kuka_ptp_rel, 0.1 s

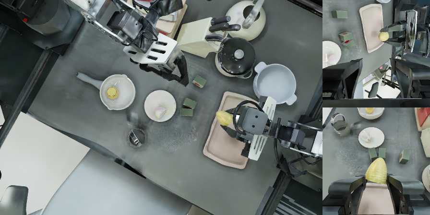R joints 7 -24 59 1 13 0, -45 -151 121, -9 65 -75, 99 14 0, 31. L joints -3 -10 25 0 27 -90, -31 19 237, -5 -74 -67, -4 -67 74, 47. Camera -123 10 725, 4 2 -100, 46 -89 0

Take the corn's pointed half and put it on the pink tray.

R: PTP_REL {A1 0.65, A2 0.48, A3 -0.28, A4 0.19, A5 3.76, A6 0.06}
R: GRIP(16.1)
L: GRIP(47.7)
